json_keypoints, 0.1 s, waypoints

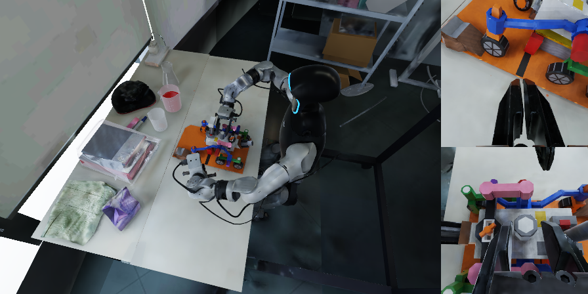R 288 -18 125, 10 76 -64, 99 -10 4, 29. L 349 118 72, 9 -80 -59, -95 -25 20, 0. Camera 200 532 902, 9 -53 -85, -99 -16 0
{"right": {"points": [275.8, -109.5, 201.7, 264.0, -15.6, 124.0, 312.2, -20.7, 125.7]}, "left": {"points": [338.3, 214.3, 142.8, 339.4, 115.2, 74.3, 358.4, 120.2, 70.3]}}

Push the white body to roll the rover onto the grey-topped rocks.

{"right": {"points": [289.0, -111.1, 203.1, 277.4, -17.1, 125.6, 324.8, -22.0, 127.2]}, "left": {"points": [338.1, 214.4, 143.1, 339.3, 115.5, 74.5, 358.2, 120.5, 70.4]}}
